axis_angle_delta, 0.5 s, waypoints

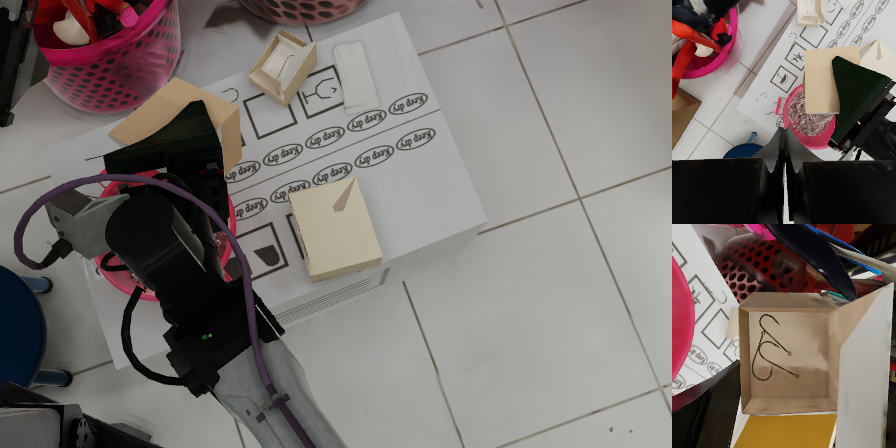R 335 198 185, 68 60 -42, 44 13 89, 73. L 305 291 354, 65 -12 -75, -17 -98 1, 0. Camera 148 -29 966, 20 8 -98, 38 -92 0

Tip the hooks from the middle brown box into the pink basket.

right position: -0.1 -0.9 3.0; rotation: 0.57 -0.79 -0.22 4.9; gripper: 6.9
left position: -0.1 0.1 -0.1; rotation: 0.62 -0.31 0.72 0.3
